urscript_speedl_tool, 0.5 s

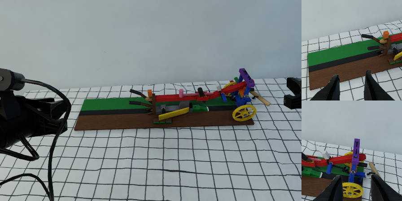R 290 259 308, -6 38 92, 98 -15 13, 26. L -198 258 262, 25 46 85, 96 0 -28, 22. Camera 550, -4 70 72, 100 5 0

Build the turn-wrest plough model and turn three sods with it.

speedl(in_tool([-0.011, -0.037, -0.054, 0.14, 0.00, 0.08]), a=5) # right
rq_move(185) # right
speedl(in_tool([0.000, 0.000, 0.000, 0.00, 0.00, 0.00]), a=5) # left
rq_move(197) # left
